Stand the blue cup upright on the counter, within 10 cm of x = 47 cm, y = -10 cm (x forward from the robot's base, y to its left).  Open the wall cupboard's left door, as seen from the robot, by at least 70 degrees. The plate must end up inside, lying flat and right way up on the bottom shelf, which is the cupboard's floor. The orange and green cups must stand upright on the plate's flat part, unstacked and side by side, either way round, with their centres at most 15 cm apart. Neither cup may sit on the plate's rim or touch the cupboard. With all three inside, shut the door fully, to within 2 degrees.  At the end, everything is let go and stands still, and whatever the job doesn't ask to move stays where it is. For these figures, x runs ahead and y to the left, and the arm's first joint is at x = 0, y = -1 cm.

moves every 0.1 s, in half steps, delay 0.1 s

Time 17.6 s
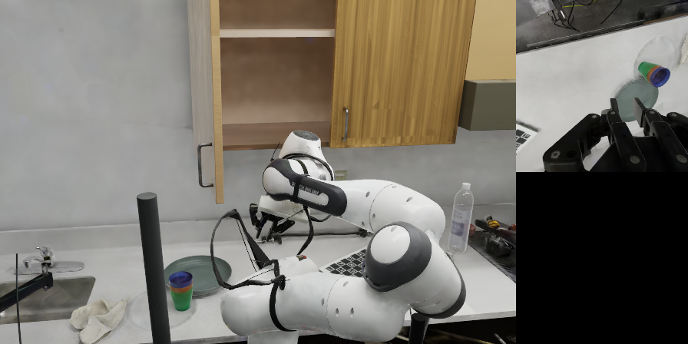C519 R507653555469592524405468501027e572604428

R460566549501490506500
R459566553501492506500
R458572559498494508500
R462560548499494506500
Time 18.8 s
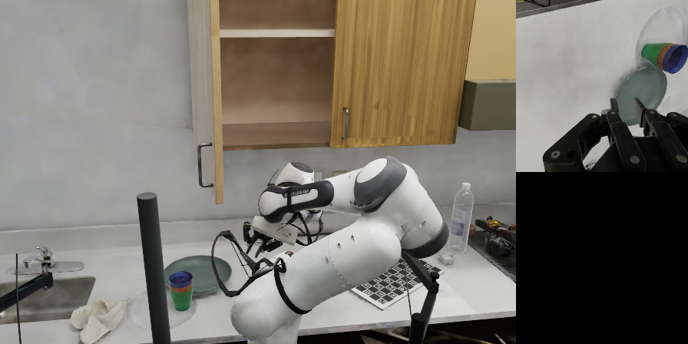C519 R498679578460589522410458506027e573589461

R457556555493502503500
R454558558491504504500
R451564564491506506500
R451554550491504504500
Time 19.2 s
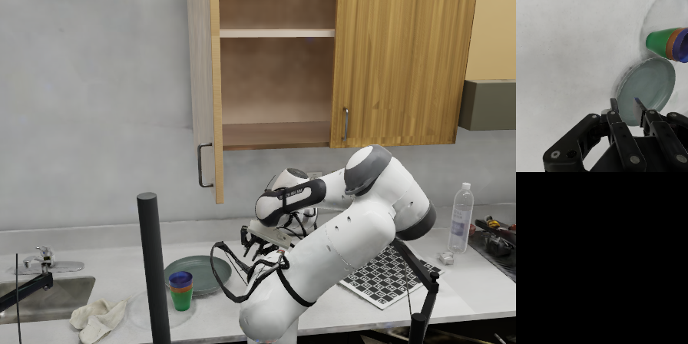C519 R496687587459589521411457511027e571587476

R449554551491506504500
R446556555489508504500
R446562559487510506500
R448556547489508506500
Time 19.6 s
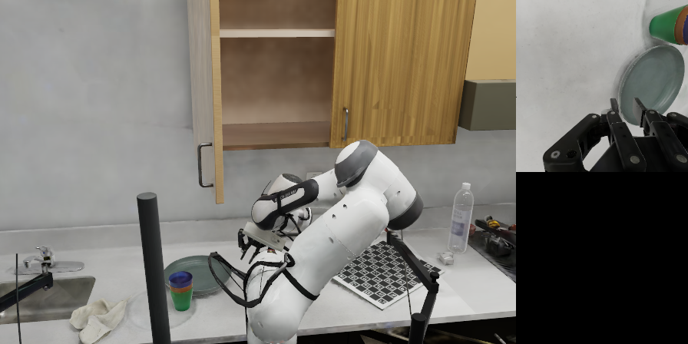C519 R493694596459589519412456517027e569588489

R449550543489506504500
R451544533489506504500
R451542529489506504500
R451538523491504506500
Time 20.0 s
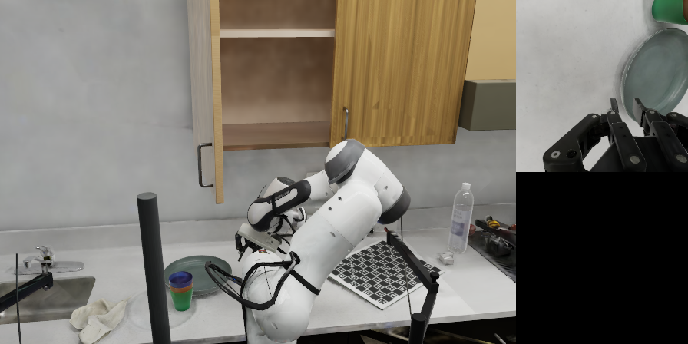C519 R491700604461590518413457524027e565590500

R452536515491502506500
R453532509493502507500
R452532505492500509500
R451532502492500509500
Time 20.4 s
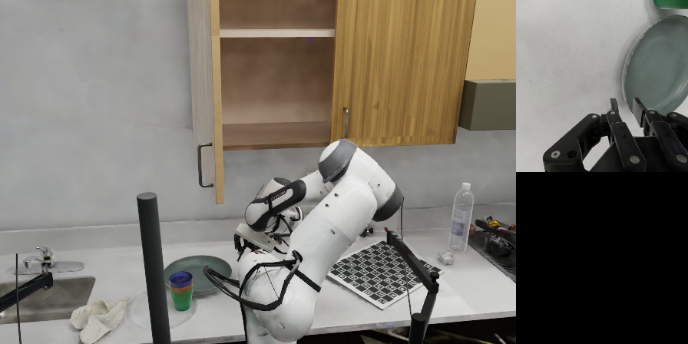C519 R490703609462591518413458527027e563591505

R449532502492500509500
R449532502492500509500
R449530498492498511500
R451526492494498511500
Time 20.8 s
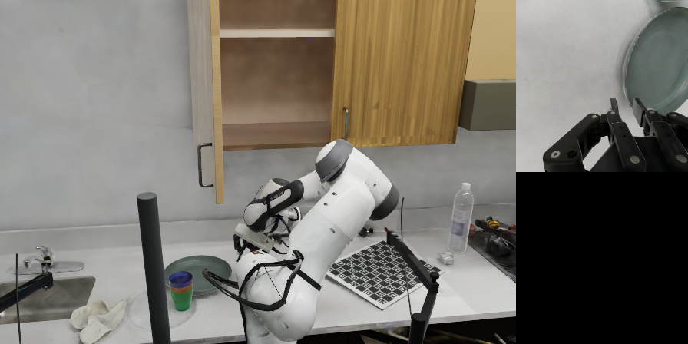C519 R490704611463591518414459530027e562592508

R451524488494496511500
R454522485494496509500
R454522485494496509500
R454522485494496509500
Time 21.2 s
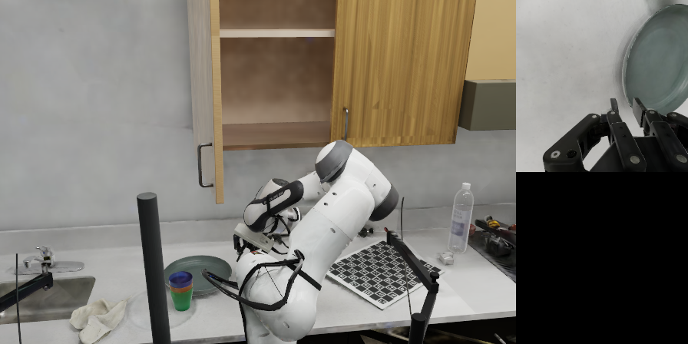C519 R489705612462591517414459530027e562593509

R458520486494496509500
R469514492497498505500
R486506497
hold
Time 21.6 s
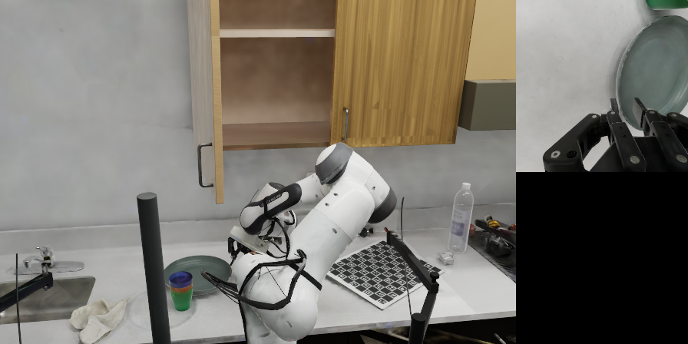C519 R484708610459590514415456530027e562595511

R505496503
R506496501
R504496499
R504498499
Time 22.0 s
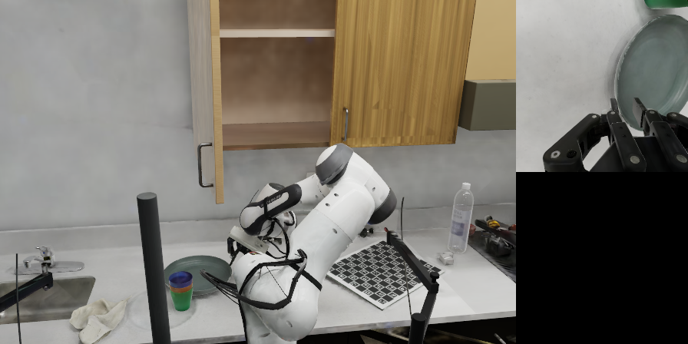C519 R483708610458590515415456530027e562596512

R505498497
R505498497
R505498497
R505498497
R503498496
R488524498
R474550499
R465566499
R456582506
R452588517
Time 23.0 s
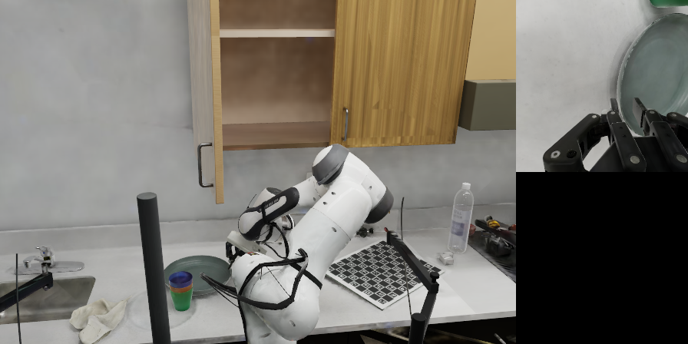C519 R481713610459590515415457530027e560597515

R461566521
R469554520
R477542516
R487532512
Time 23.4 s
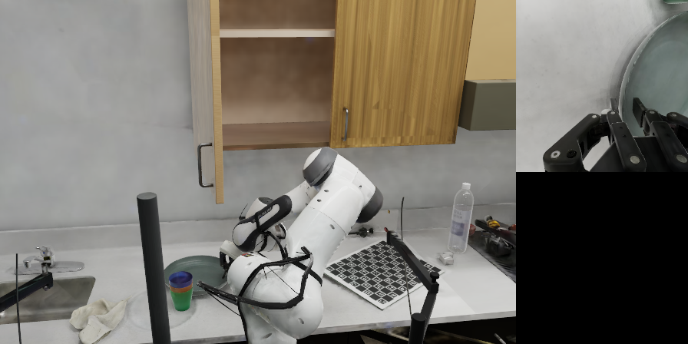C519 R477721610460591514415458530027e556600521

R490524508
R491518506
R491516506
R491514506
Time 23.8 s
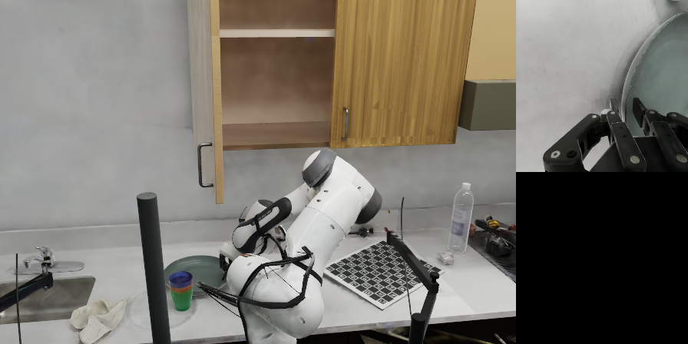C519 R476723611460590515415457530027e556601522

R491514504
R491514504499498504474
R491510502500498502474
R496506501500500502477
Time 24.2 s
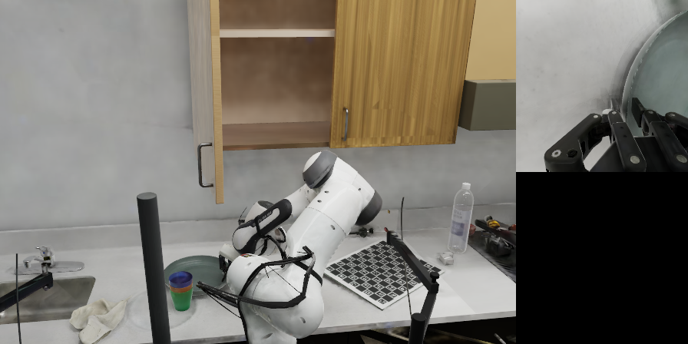C519 R476724611459590515415457530019e556602523

R498502500500500500486
R500500498500500500494
R503500495500498498495
R504480491500498498495
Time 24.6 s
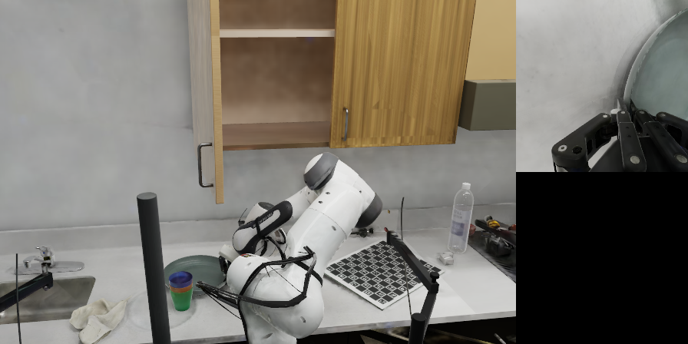C519 R475725612458590515416456530006e557604524

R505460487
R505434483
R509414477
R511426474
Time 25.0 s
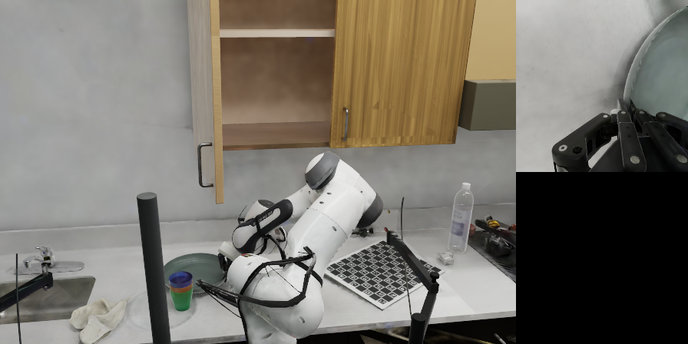C519 R474721612457589516416455529005e558603523

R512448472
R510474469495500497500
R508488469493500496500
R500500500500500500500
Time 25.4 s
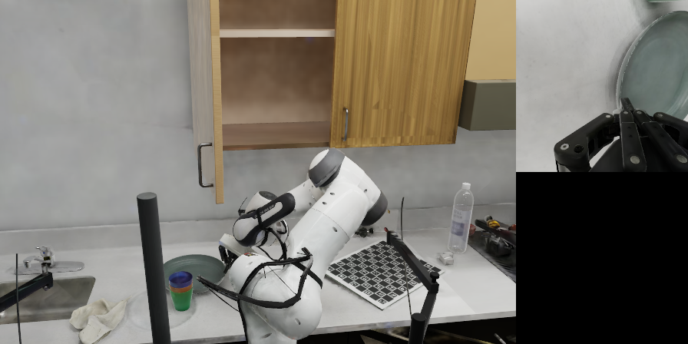C519 R475715613458589517415455528001e559600519

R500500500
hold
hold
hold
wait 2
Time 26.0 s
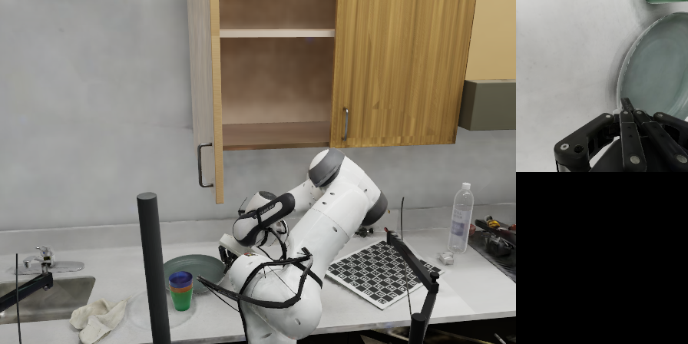C519 R475715612458589516416455528001e559600519

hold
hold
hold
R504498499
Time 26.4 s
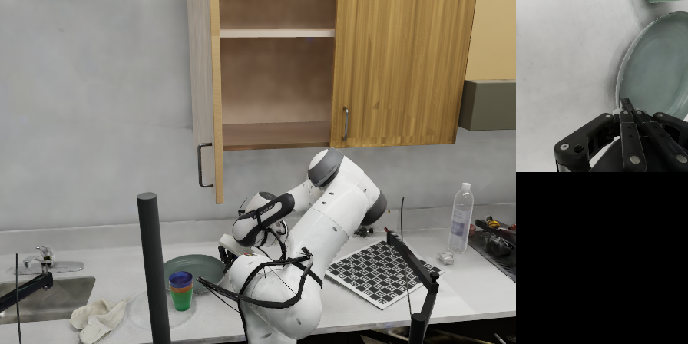C519 R474715613457589517416454529001e559600519

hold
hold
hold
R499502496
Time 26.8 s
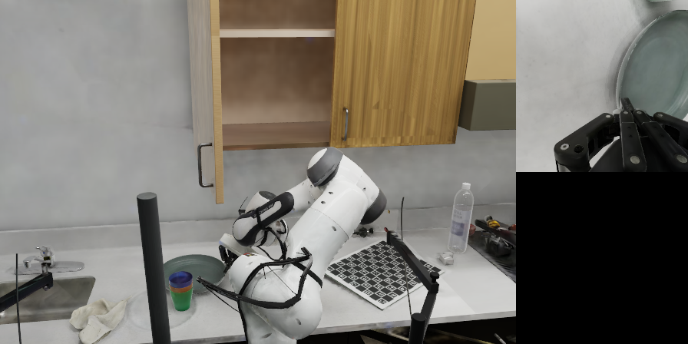C519 R475714613458589517415455528001e558599519

R499502496
hold
hold
hold
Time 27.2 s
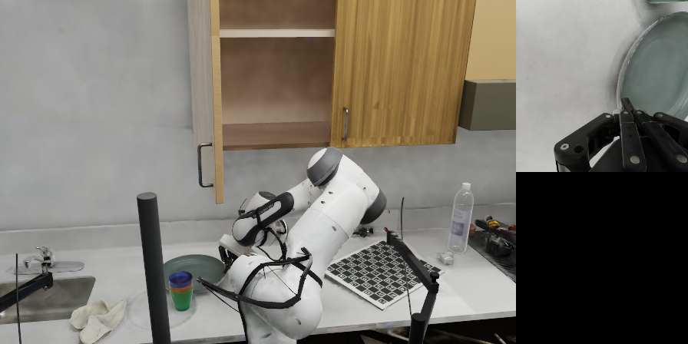C519 R475715612458589517415455528001e558599519

hold
R501502496496502499536
R502506490493502496536
R502510490493502496533
R500512492495500497524
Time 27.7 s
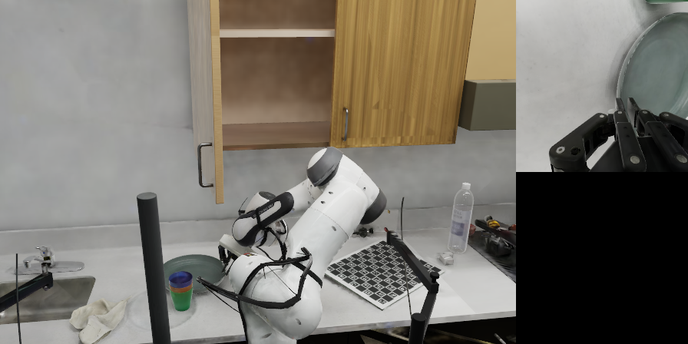C519 R475715612458589516416455529017e558599519

R494522499495500497515
R489530504496500497506
R486534509
R487526516
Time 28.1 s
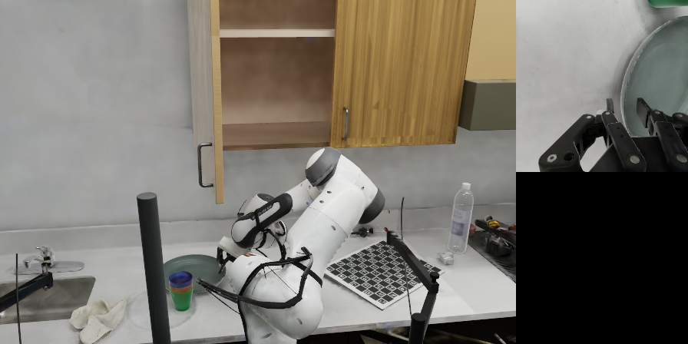C519 R474718611459590515415456529037e557600520

R486522518
R488520518
R488522518
R486522518
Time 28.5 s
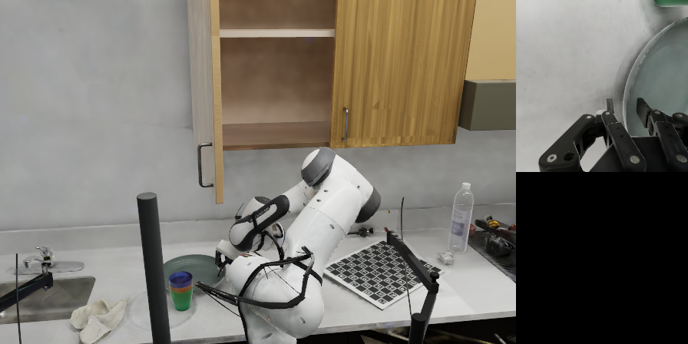C519 R473721611460590514414457528037e555600522

R485524515
R483524513
R485522513
R487516514
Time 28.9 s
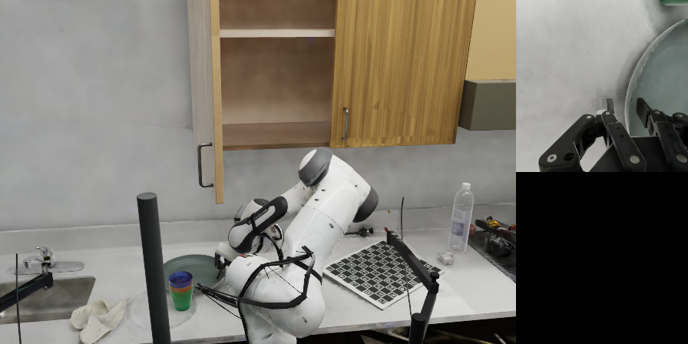C519 R473723611460591514414458528037e554601524

R489512516500506502500
R491510516500506502500
R491510515
R491510515
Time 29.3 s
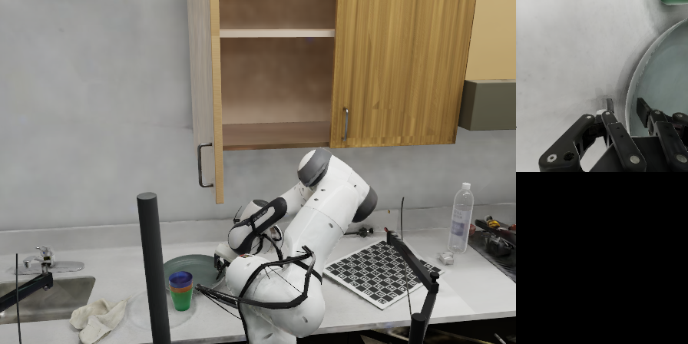C519 R472723611460591514414458528037e554601524

R491510513
R492508509
R495506505
hold
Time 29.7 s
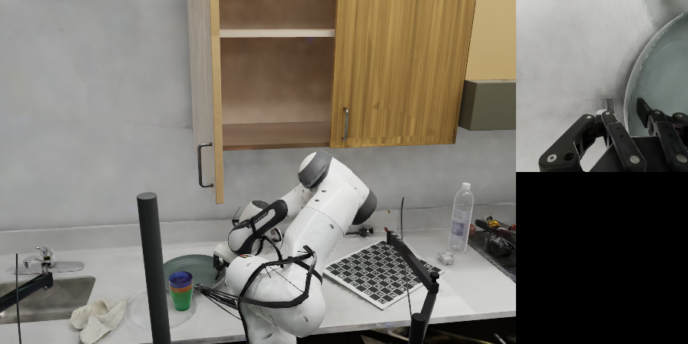C519 R471724612460590515415457530037e554603525

hold
hold
R503498496
R503498496
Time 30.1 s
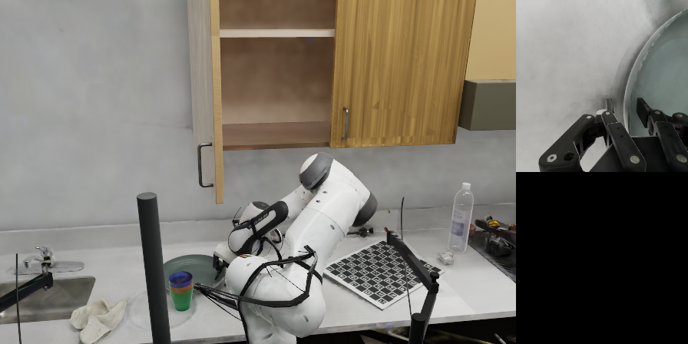C519 R471725613459590515415456530037e554604526

R503498496
R503498496
R503496496
R503496496
R502496498
R502496498500498500464
R502496498500498500464
R502496498500498500467
R502496500500500500476
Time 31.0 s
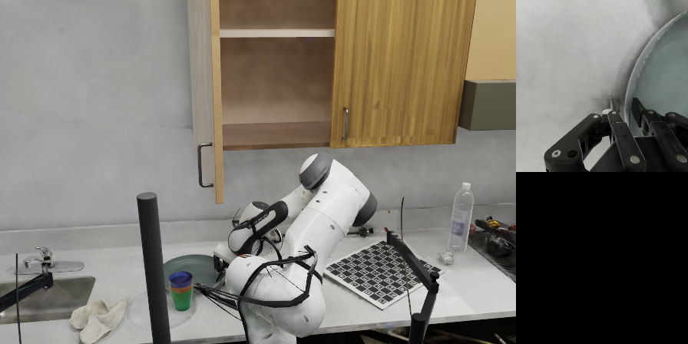C519 R471725613459590515415457530019e554604526

R502496500500500500486
R502498498500500500495
R505502497500500500495
R503502496500500500495
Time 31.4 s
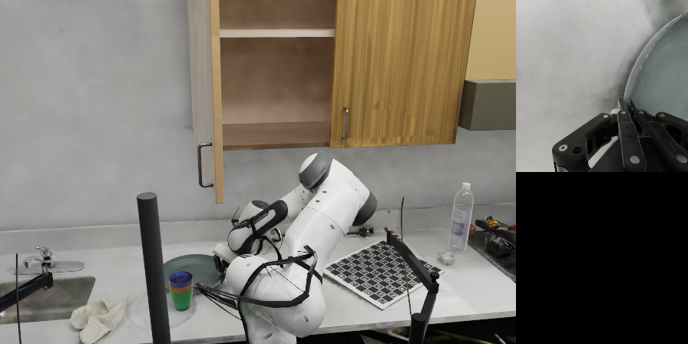C519 R471724613460590515415457530005e554604526

R503502496
R503502496
R501502496
R501502496
R501502496
R501502496
R501502496
R501502496
R499502496
R499502496
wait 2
R503494496
R509488498
R514478501
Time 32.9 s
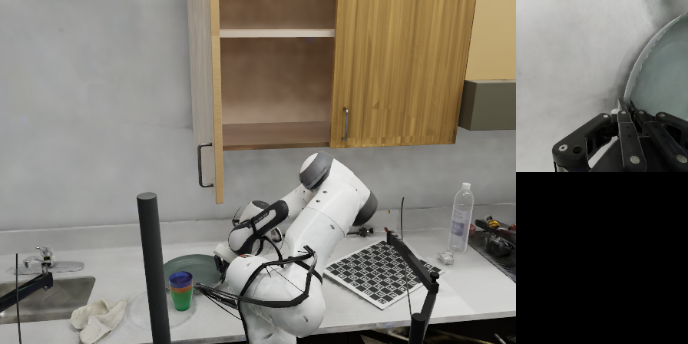C519 R471724612460590515415457530005e555604525

R518470503
R513472505
R505474507
R496478509
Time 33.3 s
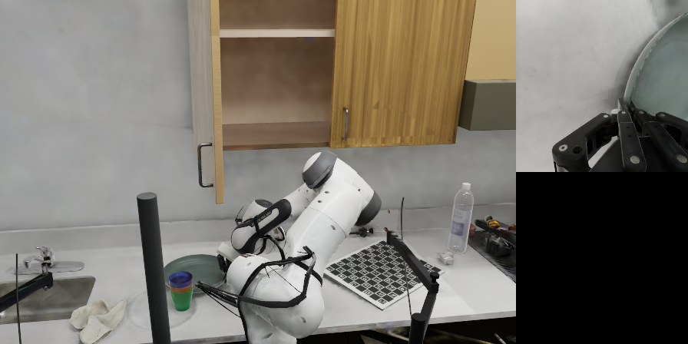C519 R475723612460591515414458530005e556603523

R490480510
R490482510
R492484511
R496488509
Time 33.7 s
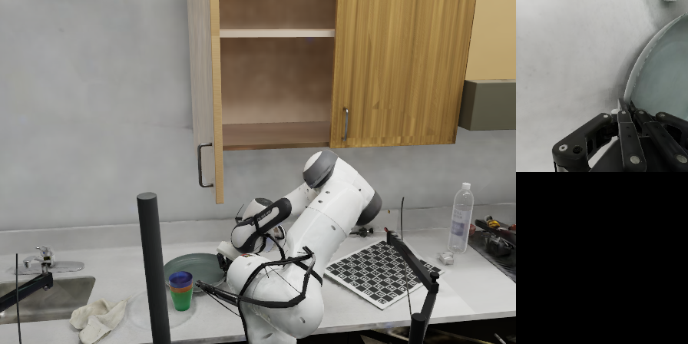C519 R474722612460590515415457530005e556602523

R500494508
R503498507
R503502505
R501502504
